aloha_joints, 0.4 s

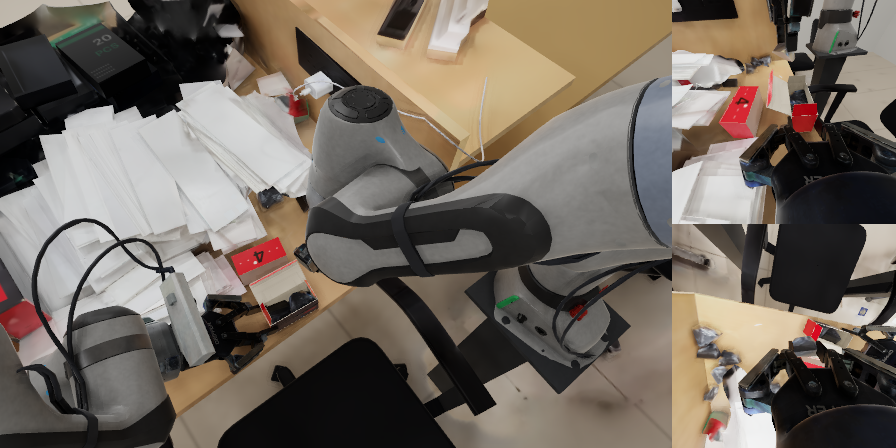R joints -11 -28 67 -159 55 143 -4, 250 -153 117, 1 15 -99, -23 96 14, 43. L joints -27 25 -21 -142 -121 136 -9, 244 -18 35, -11 -86 -50, -99 13 0, 43. Camera -7 18 810, 38 -29 -88, -59 -80 1
[-0.465, 0.432, -0.359, -2.477, -2.118, 2.376, -0.158, 0.49, -0.195, -0.494, 1.162, -2.781, 0.956, 2.487, -0.079, 0.49]

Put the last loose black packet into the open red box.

[-0.465, 0.432, -0.359, -2.477, -2.118, 2.376, -0.158, 0.49, -0.209, -0.420, 1.476, -2.761, 1.289, 2.857, 0.097, 0.03]
